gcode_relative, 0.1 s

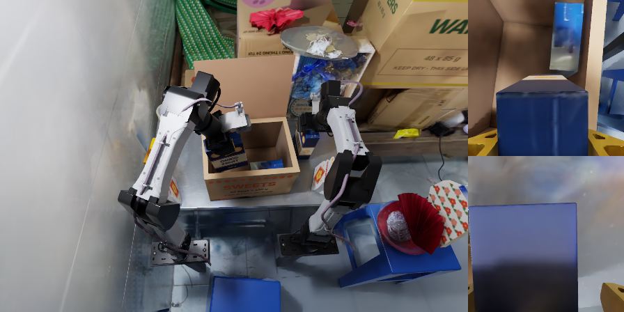R 399 -289 158, 37 -1 -93, -6 -100 -1, 70. L 256 32 314, 8 -50 -86, -99 -14 -1, 43. Camera -141 39 927, 49 -2 -87, -6 -100 -1

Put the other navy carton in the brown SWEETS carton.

T1 G91 G1 X0.0 Y0.0 Z0.0 A-0.1 B-0.1 C0.0 S65.0
T2 G91 G1 X4.8 Y-3.4 Z-13.1 A1.1 B2.0 C-0.5 S38.3
